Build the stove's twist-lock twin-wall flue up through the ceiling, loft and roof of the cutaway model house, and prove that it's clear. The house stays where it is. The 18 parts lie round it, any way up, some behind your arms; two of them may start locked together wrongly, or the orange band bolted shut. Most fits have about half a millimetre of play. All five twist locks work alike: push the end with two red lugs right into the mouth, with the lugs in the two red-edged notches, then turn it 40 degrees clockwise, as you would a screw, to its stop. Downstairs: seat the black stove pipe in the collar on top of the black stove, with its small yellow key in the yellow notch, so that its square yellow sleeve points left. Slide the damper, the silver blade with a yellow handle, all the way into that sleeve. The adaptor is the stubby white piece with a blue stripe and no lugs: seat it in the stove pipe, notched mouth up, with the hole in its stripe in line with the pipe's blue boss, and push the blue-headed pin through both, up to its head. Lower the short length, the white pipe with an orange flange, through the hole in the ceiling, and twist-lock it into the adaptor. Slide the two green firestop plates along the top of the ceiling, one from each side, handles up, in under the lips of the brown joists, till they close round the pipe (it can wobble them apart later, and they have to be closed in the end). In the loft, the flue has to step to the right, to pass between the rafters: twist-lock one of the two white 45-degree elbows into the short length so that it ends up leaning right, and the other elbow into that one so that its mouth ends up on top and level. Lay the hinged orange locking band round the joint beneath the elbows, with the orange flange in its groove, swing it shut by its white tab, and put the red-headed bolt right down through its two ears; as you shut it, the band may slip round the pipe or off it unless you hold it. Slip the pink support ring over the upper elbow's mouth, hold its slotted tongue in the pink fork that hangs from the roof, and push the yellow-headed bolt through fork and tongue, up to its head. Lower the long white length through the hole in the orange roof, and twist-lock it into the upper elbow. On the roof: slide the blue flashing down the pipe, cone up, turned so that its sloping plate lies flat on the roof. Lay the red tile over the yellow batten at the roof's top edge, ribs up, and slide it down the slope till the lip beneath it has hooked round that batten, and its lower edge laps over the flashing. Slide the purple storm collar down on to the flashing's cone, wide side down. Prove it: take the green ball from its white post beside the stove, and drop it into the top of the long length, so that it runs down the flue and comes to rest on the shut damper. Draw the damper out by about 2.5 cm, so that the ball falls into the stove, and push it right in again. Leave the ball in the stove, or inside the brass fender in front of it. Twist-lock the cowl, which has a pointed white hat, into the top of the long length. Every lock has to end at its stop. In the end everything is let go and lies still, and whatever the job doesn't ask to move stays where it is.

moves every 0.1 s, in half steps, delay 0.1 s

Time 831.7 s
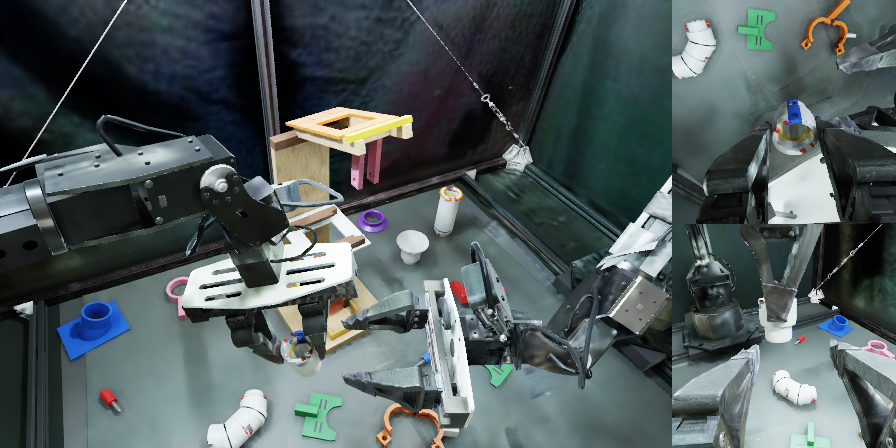C542 R502604315400501500500498600054 L493602315526597501597474501034

R492482483
R492482488
R493484490
R493484492
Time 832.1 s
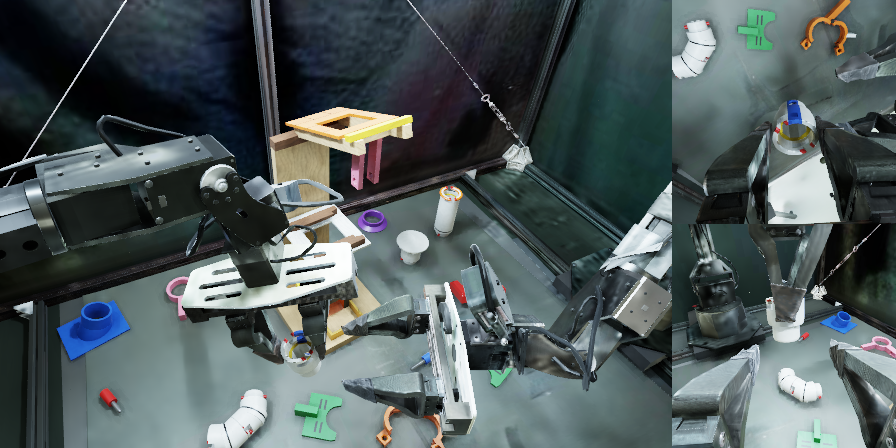C542 R502604314400502500500499600054 L493602315526597501597474501034

R493482490
R494486493
R495490496
R499494497
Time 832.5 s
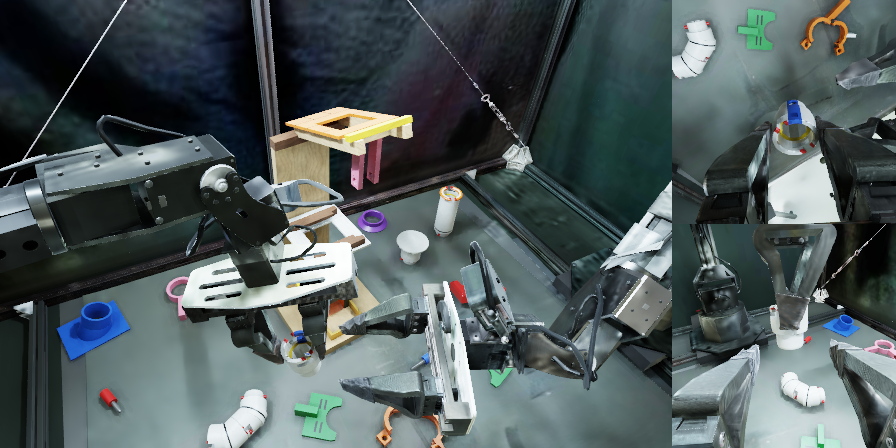C542 R502602313400501500500500600054 L493602315526597501597474501034

hold
hold
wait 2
R481500498
R465498499
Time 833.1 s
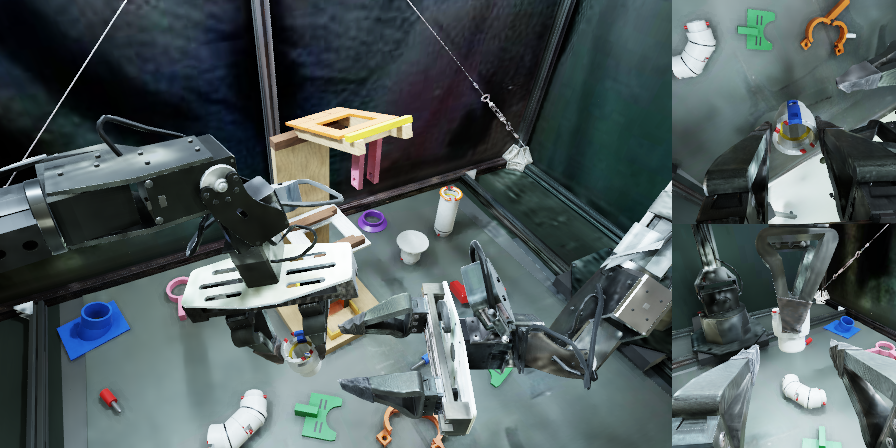C542 R501601312400500499499501600054 L493602315526597501597474501034

R460500501
R460510510
R466514513
R469514510
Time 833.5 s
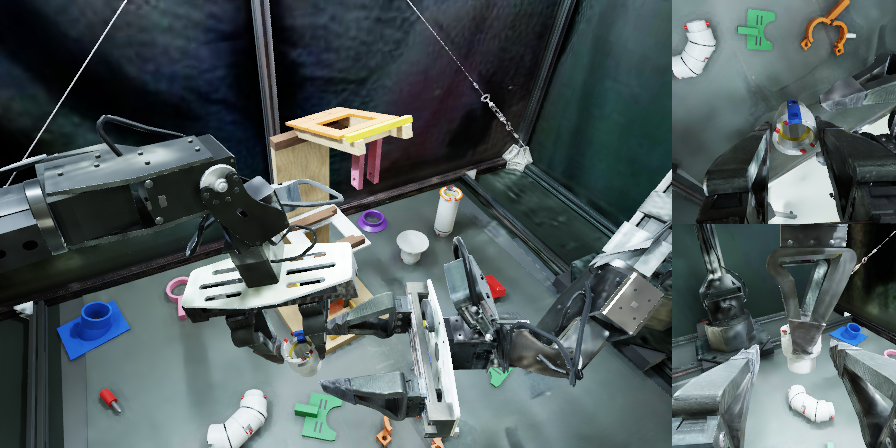C542 R496599311400499498498501600054 L493602315526597501597474501034

R473514510503502499500
R476512509
R475512511
R475514511
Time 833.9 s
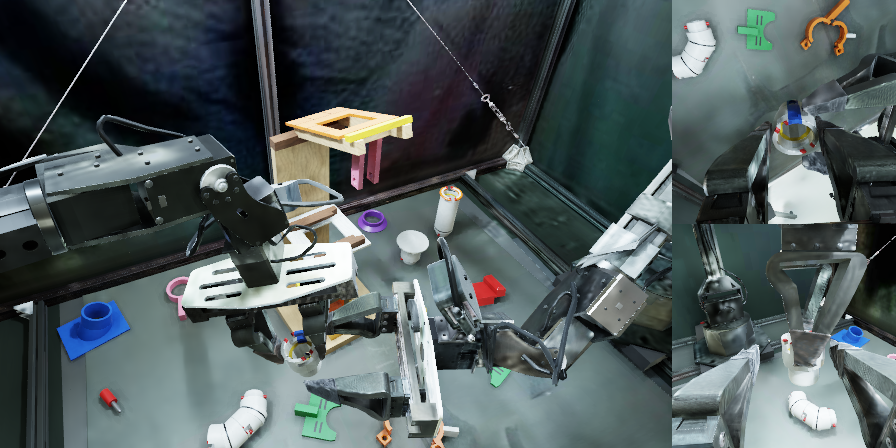C542 R493599311400499498498501600054 L493602315526597501597474501034

R478516510
R483516512
R489514510
R493514510
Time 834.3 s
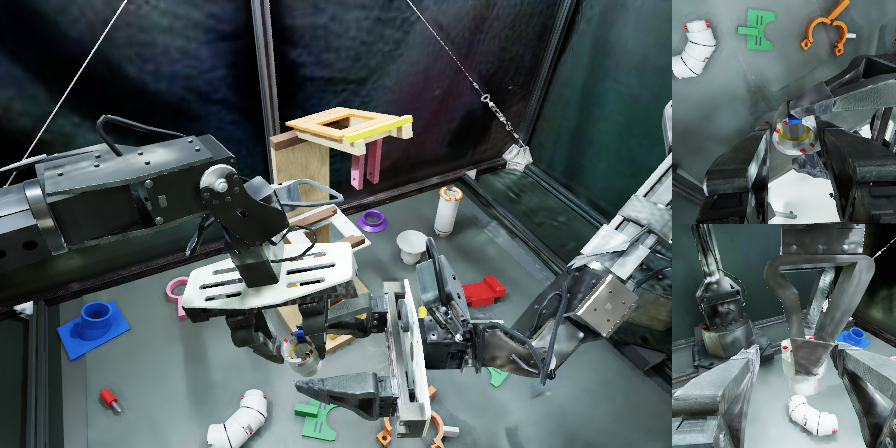C542 R491599311400499498498501600054 L493602315526597501597474501034

R492514512
R493514510
R493512510
R493512510
R495506506
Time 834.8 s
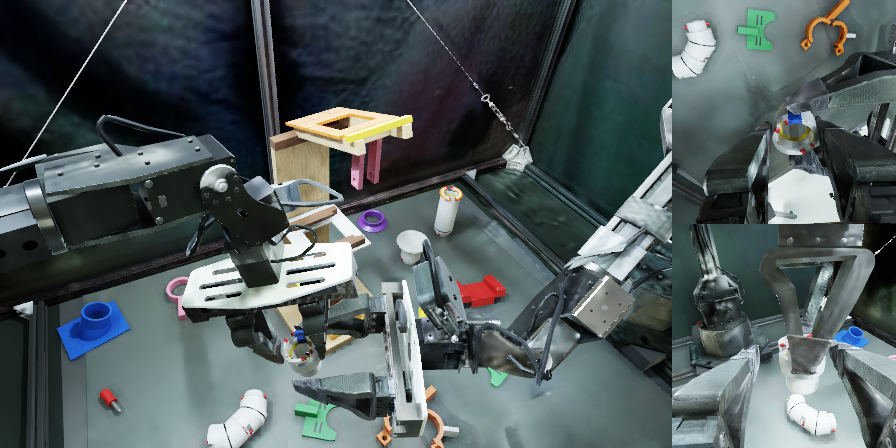C542 R490600312400500499499500600054 L493602315526597501597474501034

R498504504
hold
hold
hold
R501500498500500500460
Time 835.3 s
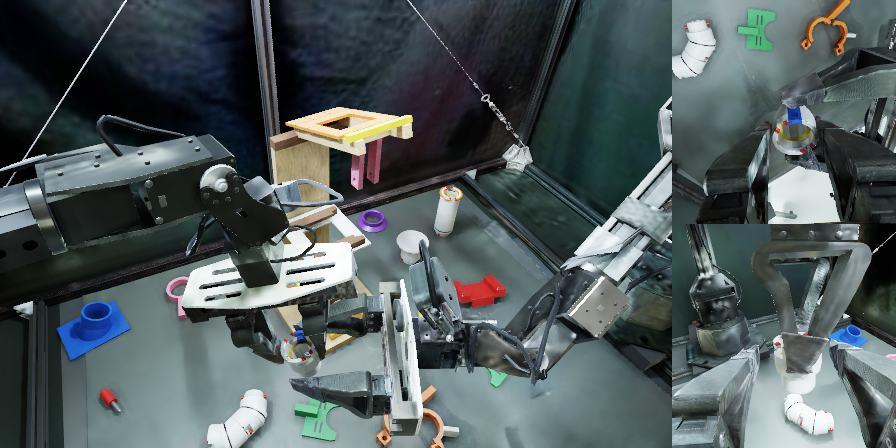C542 R490601312400500499499500600054 L493602315526597501597474501034

R500500500500500500460
R501500498500500500460
R500500496500498500465
R502500496500498500465
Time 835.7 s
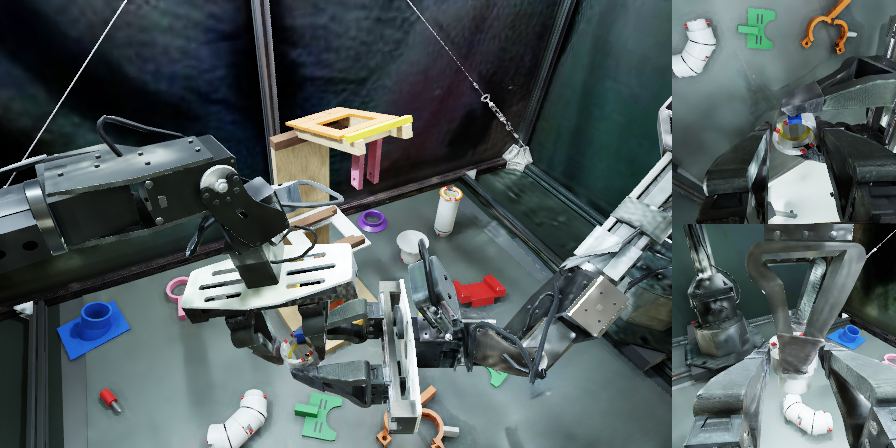C542 R490601313400500499499500600035 L493602315525597501597475500034

R499498497502498501465
hold
hold
hold
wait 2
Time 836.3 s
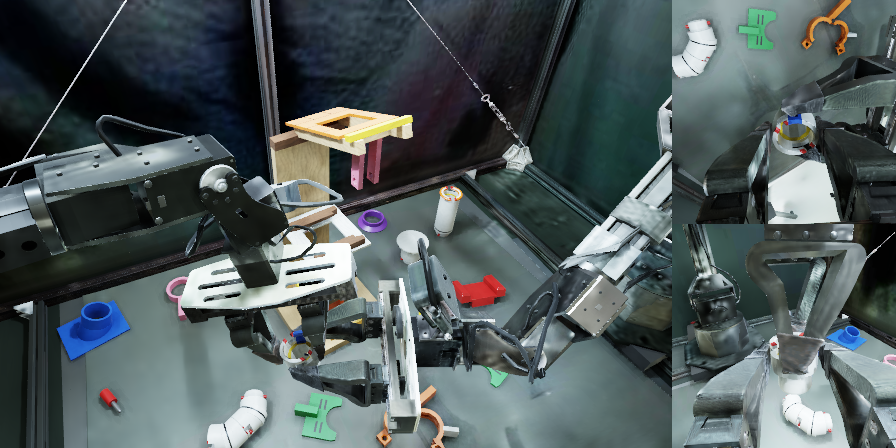C542 R489601313400500499499500600035 L492601315525597501597475501034

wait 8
L499502502501500498514
L502502501501500498512
L502500501501500498510
L496502500
R501502503 L495502497
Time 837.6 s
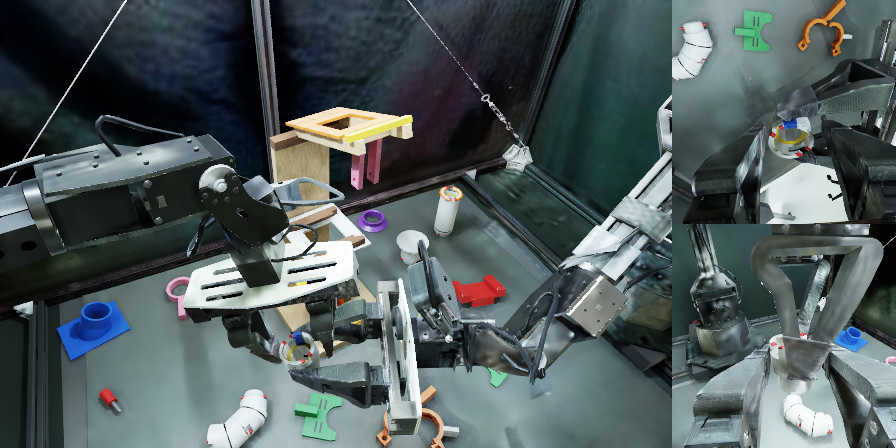C542 R489601312400500498498499600035 L493601315527596502596473501044

R501502503 L495502497
R501502503 L496502498
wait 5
R485522542497522505490 L498492499
R471544583496544509490 L496484500
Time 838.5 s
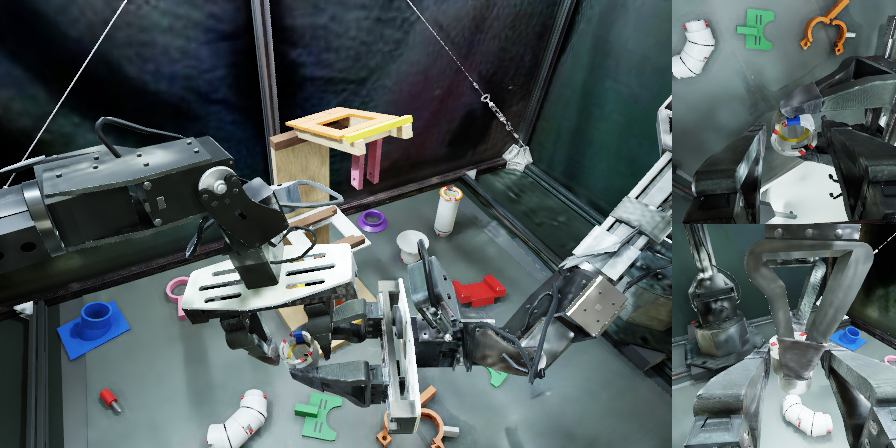C542 R489602314400499502502500600035 L492602315526597501597474500044

R472558615496560514490 L495480502
R477564631499564513490 L501474498
R493562635501564512490 L503466495
R503552622504558511490 L499462497
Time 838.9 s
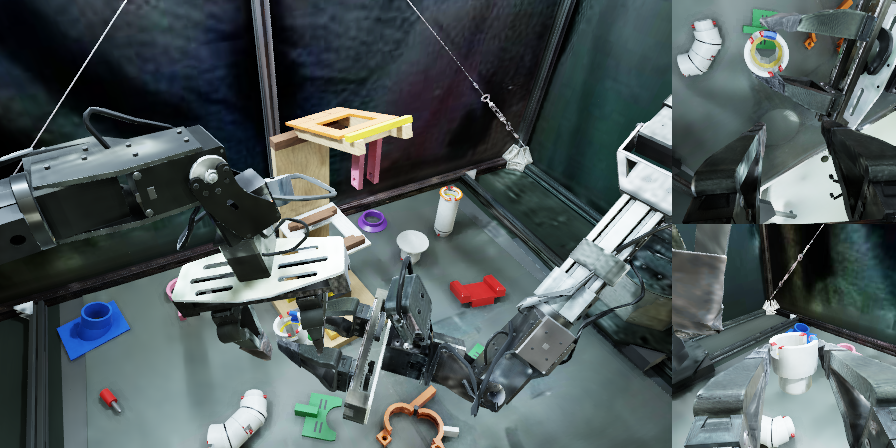C542 R485613333407492536536503593035 L491599315525597501597475501045

R509538586505544509490 L499462497
R510526560505530504490 L498462499
R507512538505520504490 L498464499
R505508528504514502490 L497462501
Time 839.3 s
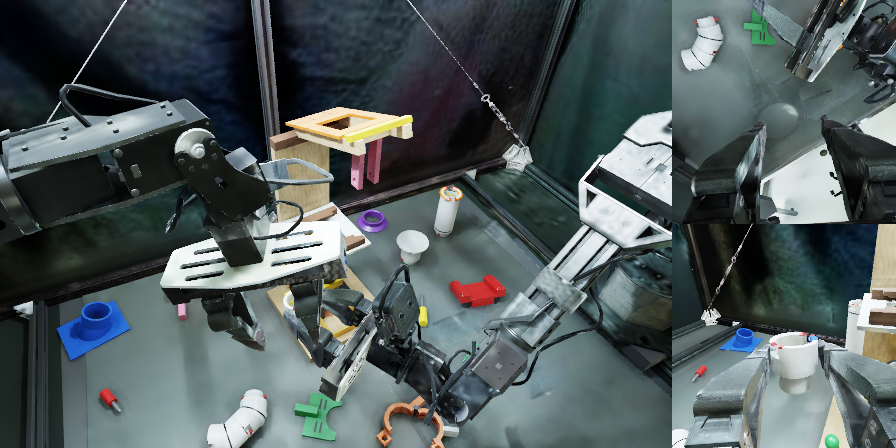C542 R487619344417488554555502584035 L490593314525597501597475500045

R504506526504512502490 L497478516505498498500
R503506528502510501490 L500492529508496497500
R504506526504510502490 L502502534511496496500
R505504527504512502490 L501506536511496496500
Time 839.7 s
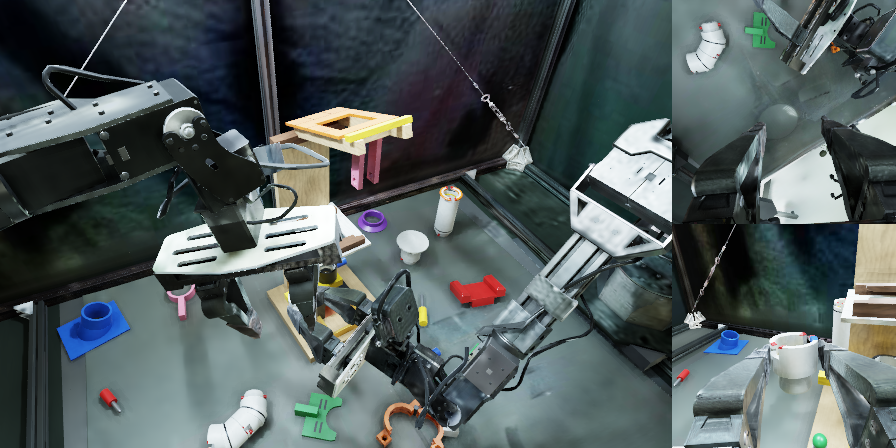C542 R488621347420486559559501581035 L489591317526596505597474500045

R505504527504512502490 L500510533511496496500
R506504525504512502490 L497512530510496498500
R505504527501512503490 L497512530510496498500
R508504526504512502490 L497508530510498498500
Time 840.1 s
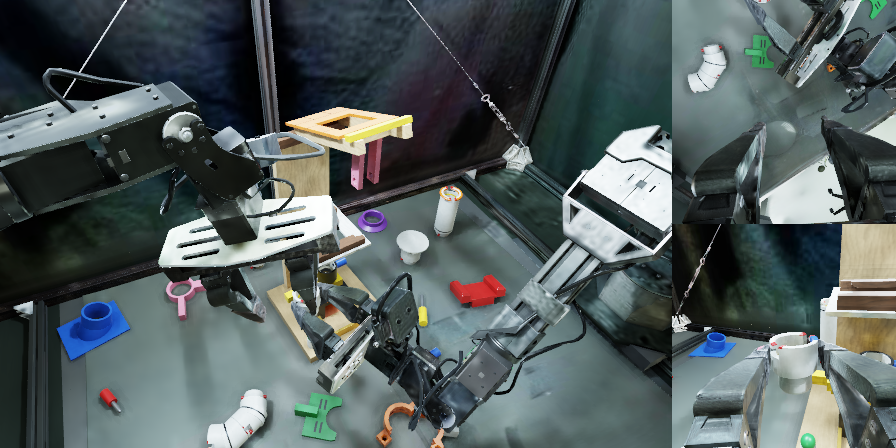C542 R489623350424484563564501577035 L489593322528595511596472501045

R508502530504514502490 L497510530510498498500
R509500533503516503490 L495510531510498498500
R510496531503516503490 L496510533510498498500
R510494531503514503490 L493512534512498499500
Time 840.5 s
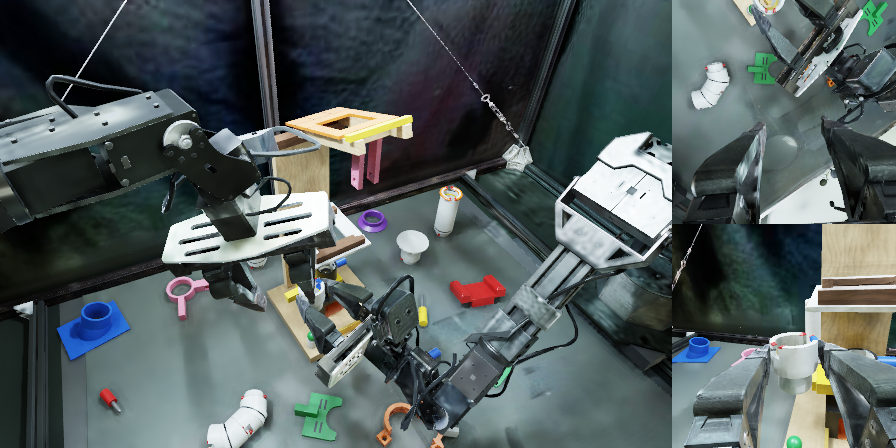C542 R491624354430482569570501572035 L488594327529594516596471500045

R510494531503514503490 L492514547516496499500
R511492534505514504490 L489516557519496498500
R508492535503514503490 L483520576527498499500
R506494534503512503490 L477526593534498498500
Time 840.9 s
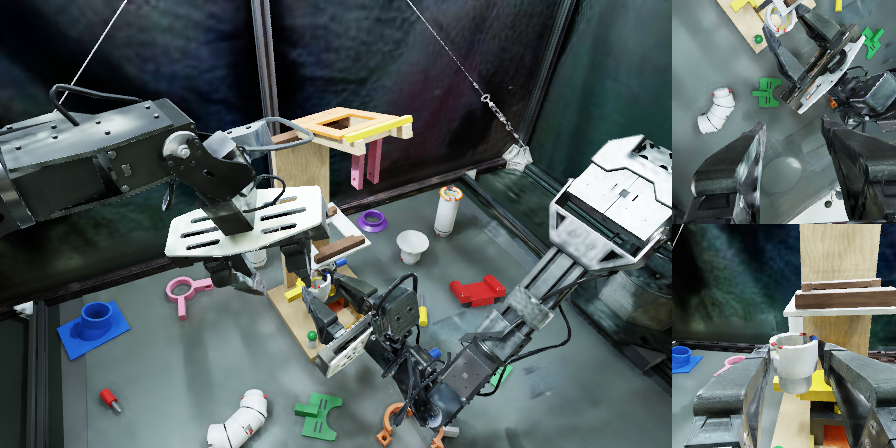C542 R493623358435479573575502566035 L487597336529592527595470498045

R505494533502510501490 L466530612542500500500
R505496533502510501490 L458534624547502502500
R506496536502510501490 L450532629555508505500
R506494536504510502490 L447538630555512510500
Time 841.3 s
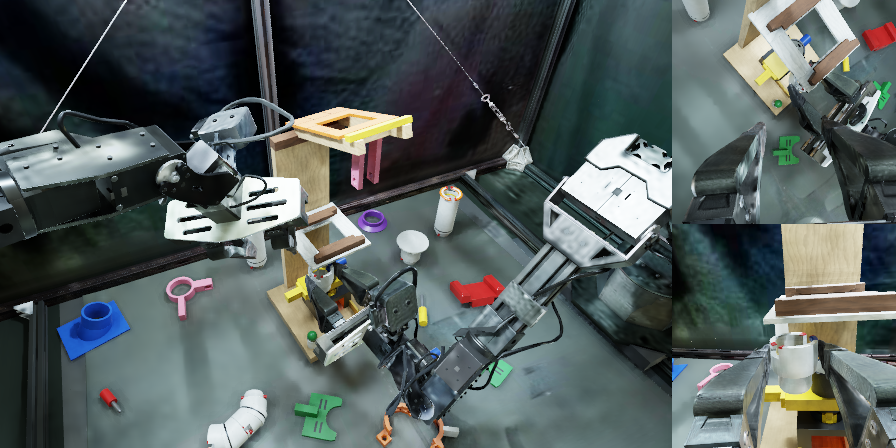C542 R494623362439478576578502563035 L480601356530580551595472488045

R506496536504510502490 L448542619556520512500
R506496536502510501490 L447548610555524514500
R506496536502508501490 L455554587552532515500
R506498534502508501490 L464564569548540515500
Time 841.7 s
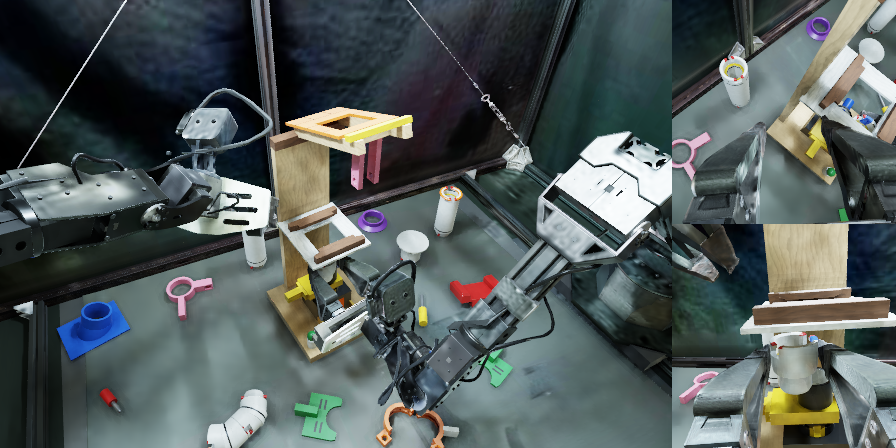C542 R495622367443476579581502559035 L470608375533561572594488468045

R505498531502508501490 L481576542541548512500
R508498530502508501490 L493580525537552506500
R505500522 L512584497529560500500
R503500517 L523582480524562496500
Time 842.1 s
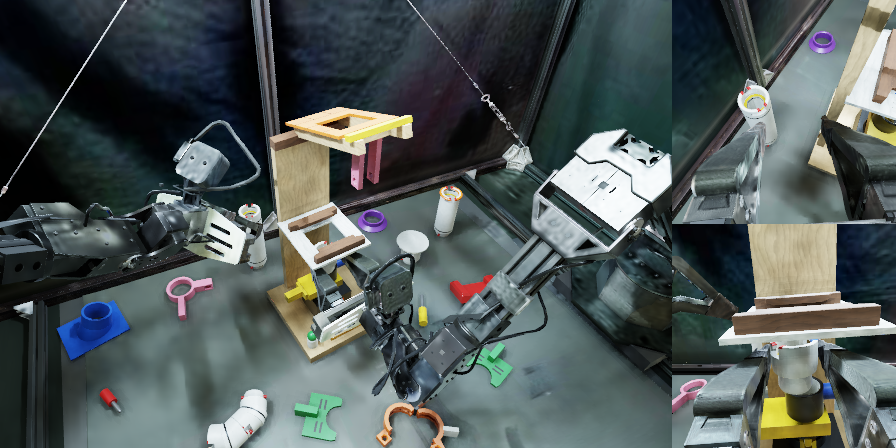C542 R495622370446475581583503556035 L468620381551545573580505440045

R502500510 L534574465518562489500
R503502508 L538566456515562481500
R502500510 L534558445508560473500
R502500510 L531550437504558467500
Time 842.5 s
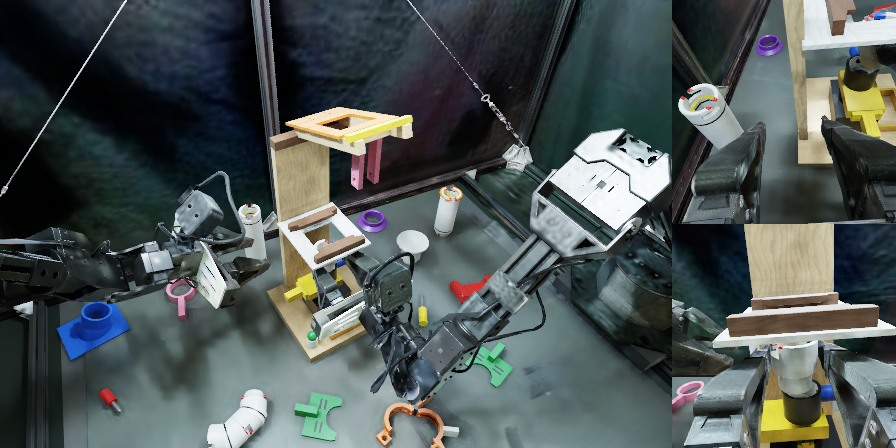C542 R495622371447475581583503556035 L473631375579533552553507416045

R503500508 L523538436503554464500
R502500505 L515528439502550461500
L509514462499530473500
L503504484500512487500
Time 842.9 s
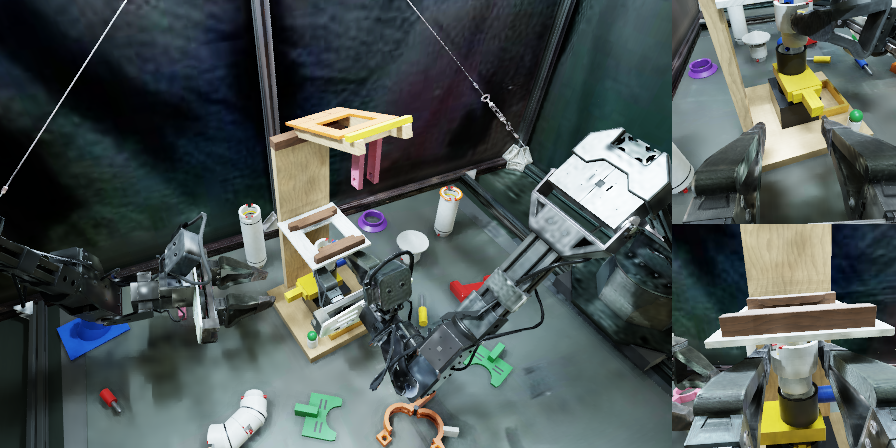C542 R496622372447475581583502555035 L476637365595515527528501404045

L502502496
hold
hold
hold
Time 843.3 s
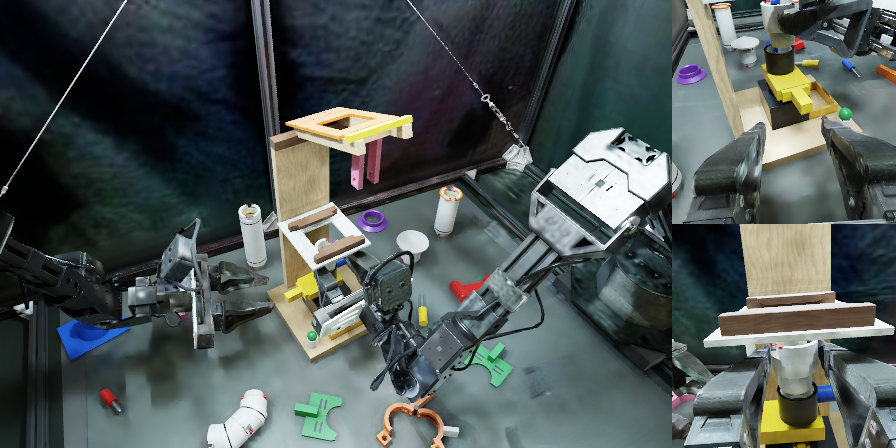C542 R496622372447475581583502555035 L476637364596514526526501403045

hold
hold
hold
hold
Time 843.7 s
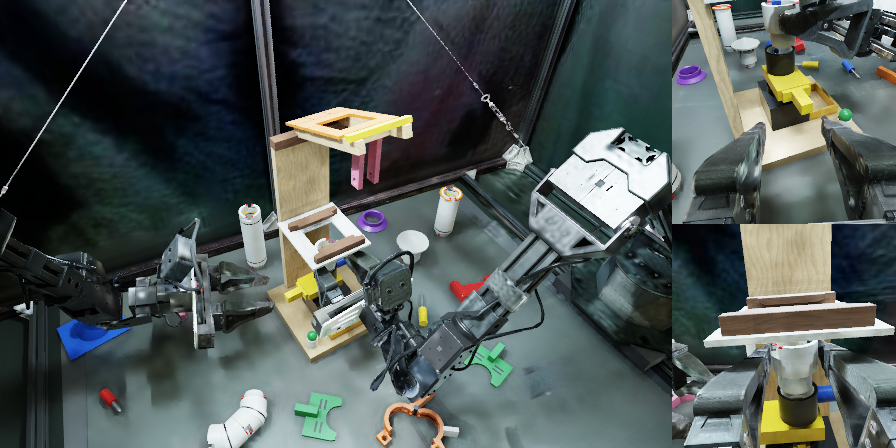C542 R496622372447475581583502555035 L476637364596514526526500404045

hold
R498498504503500499490
R498498508504500500490
R498500508
R499504506
R500508500
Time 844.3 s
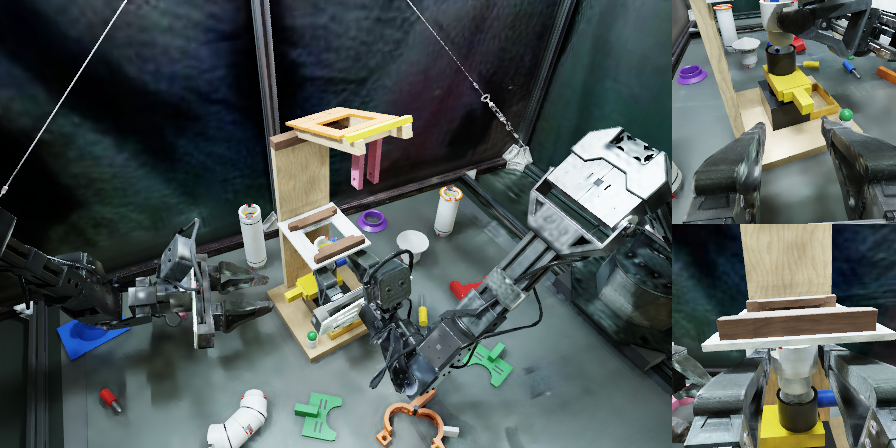C542 R495622373447474581583501555035 L476637364596513526527500404045

R500512500
R500512500
R500512500
R500510500
R500508500
R500510500
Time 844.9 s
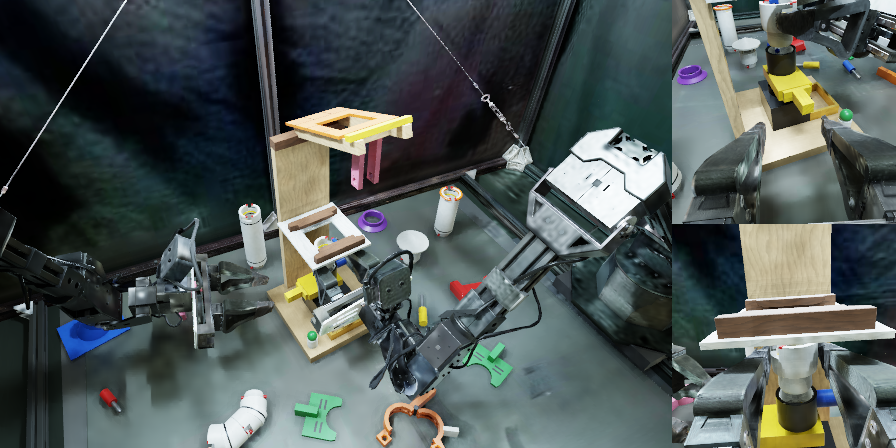C542 R496622373447474581583501555035 L476637364596513526527500404045

R500506500
hold
hold
hold
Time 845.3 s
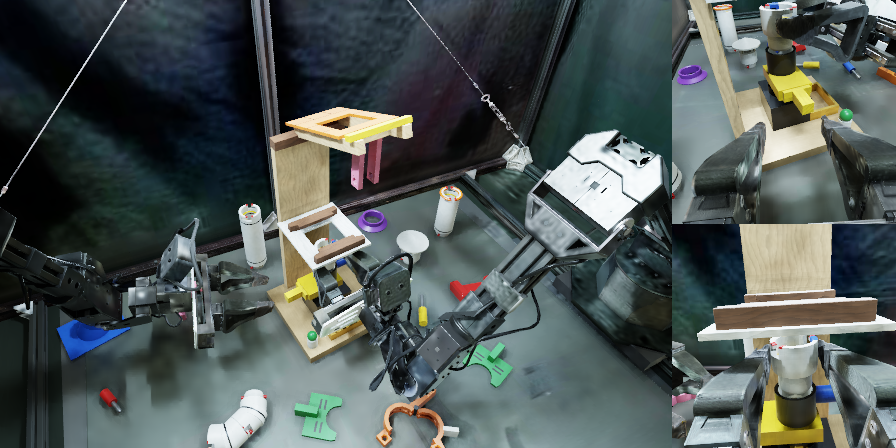C542 R496623373447474581583500555035 L476637364596513526527500404045

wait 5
R498502499
R498504499
R498504499
R498504499502500501490
R498504499
R498504499
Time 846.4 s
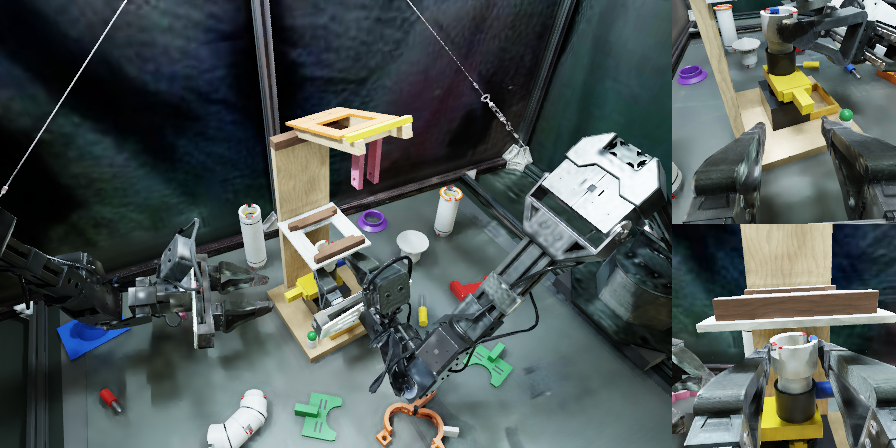C542 R496624373447473580583500555035 L476637364596513526527500404045

R499508502
R497510501
R497508501
R498510499
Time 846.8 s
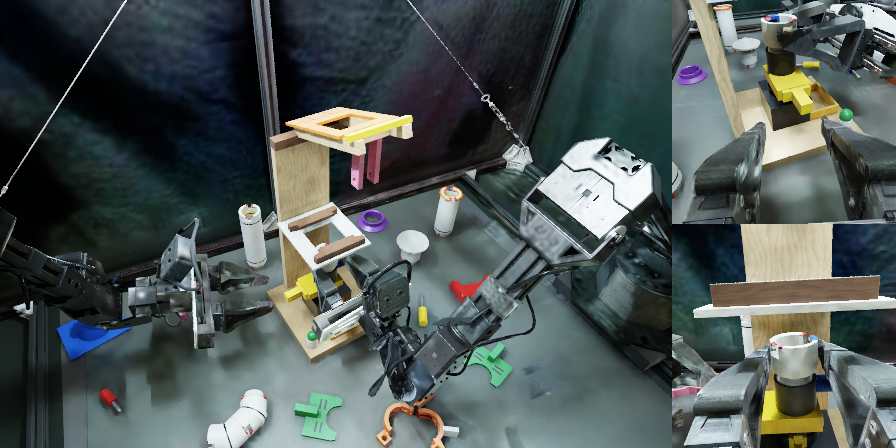C542 R496626373447473580583500555035 L476637364596513526526500404045

R498510499
R498512499
R499506497
R499504502
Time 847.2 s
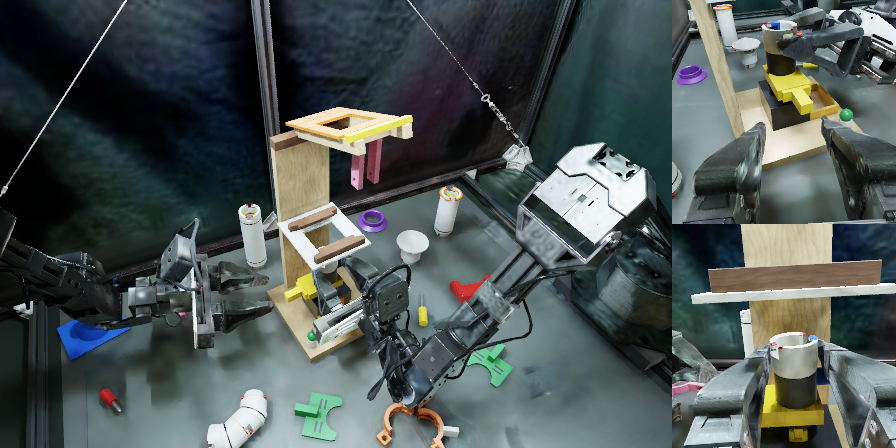C542 R496627373447472580583500555035 L476637364596513526526500404045

R500504500
R498506499
R500506500
hold
R500504500
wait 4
R498502499501500498514
R498502499501500498512
R500502500501500498510
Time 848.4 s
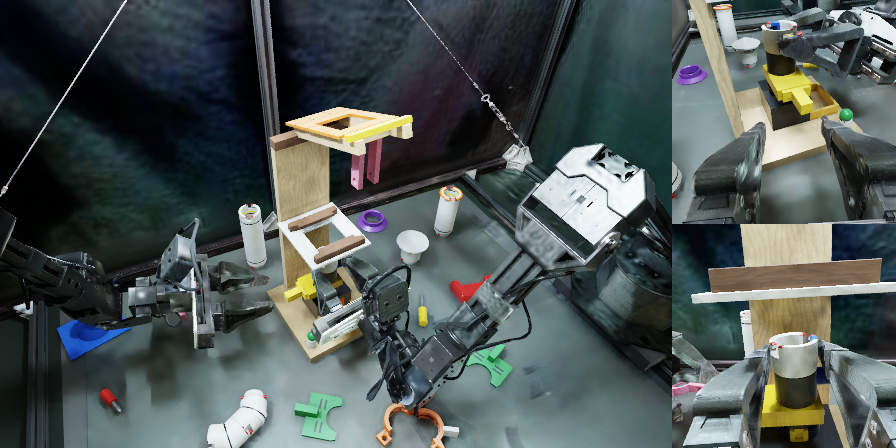C542 R495628372446473580583500556045 L476637364596514526526500404045

hold
hold
hold
hold
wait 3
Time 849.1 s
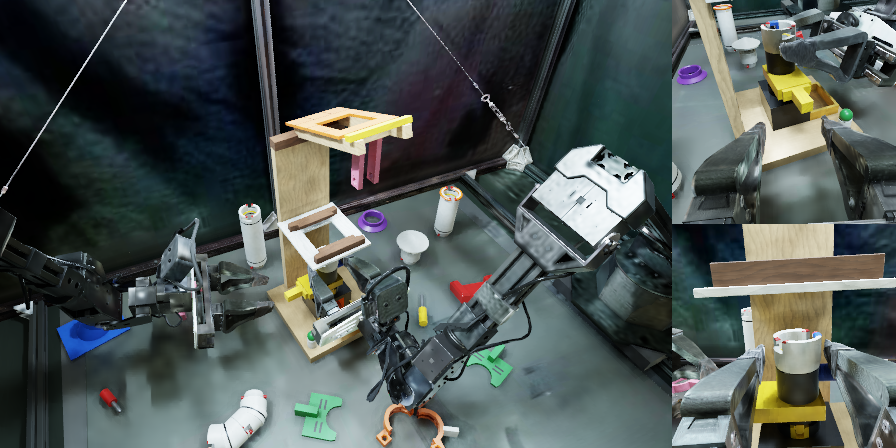C542 R495628373447473580583500555045 L476637364596513526526500404045

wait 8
L522480499502494490500
L546460497504490482500
L558450489506486478500
L559446486508486477500
L540454490508488484500
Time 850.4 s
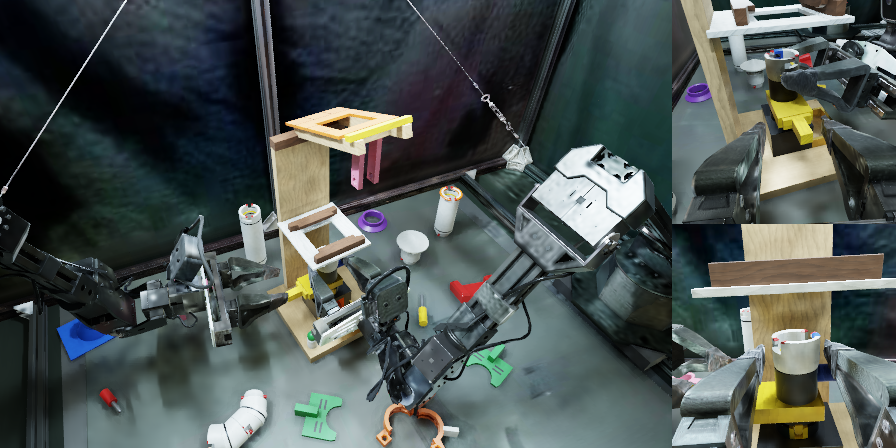C542 R495628373447473580583500555045 L484631364594502535535500406045

L526464492506490487500
L518472495504492491500
L516474494505492494500
L518474489505494494500
